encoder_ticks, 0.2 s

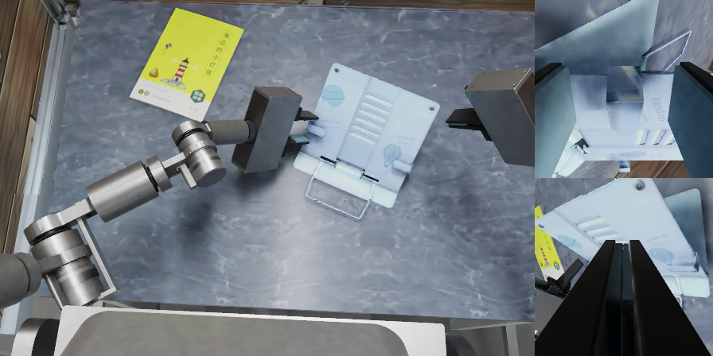R joints 137 -63 57 107 58 -89 -93, 440 -308 214, 38 48 -79, -48 -62 -61, 0. L joints -113 -106 148 -64 -15 39 -112, 482 -63 62, 37 -69 -62, 67 -27 69, 44. Camera 62 -11 957, 33 2 -94, 5 -100 0
3605,1334,2691,3265,2703,1040,990,0,762,838,3731,1317,1875,2490,773,44

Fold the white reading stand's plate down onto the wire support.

3602,1330,2686,3266,2699,1042,989,0,777,871,3735,1234,1882,2533,758,44
